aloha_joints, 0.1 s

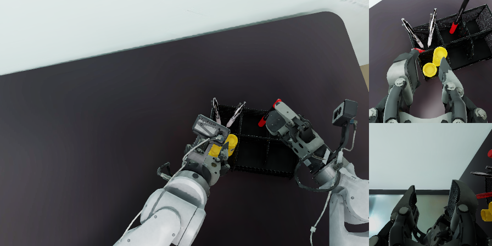R joints -92 -93 104 -112 -1 11 40, 483 -193 250, 90 43 0, 0 0 -100, 48. L joints 55 -73 -36 -102 61 16 -48, 457 -65 178, 62 -52 -59, -64 -77 1, 28. Camera 234 58 1164, 28 -6 -96, -21 -98 0
[0.953, -1.275, -0.628, -1.789, 1.070, 0.287, -0.845, 0.23, -1.602, -1.631, 1.816, -1.956, -0.022, 0.187, 0.705, 0.40]

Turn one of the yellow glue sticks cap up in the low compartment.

[0.965, -1.273, -0.620, -1.772, 1.079, 0.282, -0.810, 0.33, -1.602, -1.631, 1.816, -1.956, -0.022, 0.187, 0.705, 0.40]
